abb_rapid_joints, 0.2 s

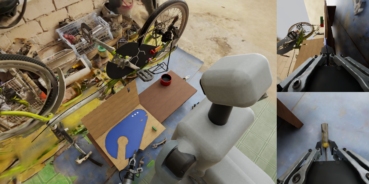R joints -78 37 -22 97 96 31 53, 180 -401 30, 31 -39 -87, -78 -63 1, 22. L joints 75 -48 13 -51 85 -18 -77, 248 214 150, 57 -82 0, -1 0 -100, 3. Camera -18 423 1436, 41 -36 -84, -67 -74 0
T_ROB_R: MoveAbsJ [-78.3,36.8,-22.4,97.0,95.7,30.6,52.7], vmax, fine, tool0;
T_ROB_R: g_MoveTo 21.9;
T_ROB_L: MoveAbsJ [74.8,-47.5,12.7,-51.2,85.2,-18.4,-77.4], vmax, fine, tool0;
T_ROB_L: g_MoveTo 3.1;

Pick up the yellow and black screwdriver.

T_ROB_R: MoveAbsJ [-78.9,39.2,-21.1,97.0,96.3,33.5,55.6], vmax, fine, tool0;
T_ROB_R: g_MoveTo 0.0;
T_ROB_L: g_MoveTo 0.0;
